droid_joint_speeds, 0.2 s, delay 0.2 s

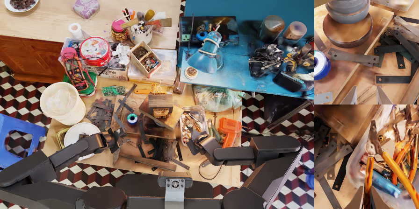R joints -55 42 97 -133 -60 -58 57, 303 -110 131, 31 25 -92, 58 -82 -3, 7. L joints 35 -69 -71 115 53 -14 -19, 309 192 132, 32 -68 -66, -90 -44 1, 21. Camera 49 50 1267, 35 0 -93, 3 -100 1

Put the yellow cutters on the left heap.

[-0.02, 0.02, 0.19, -0.07, 0.21, 0.47, -0.15, 1.00, 0.14, 0.19, -0.05, 0.02, -0.06, -0.31, -0.16, 0.62]
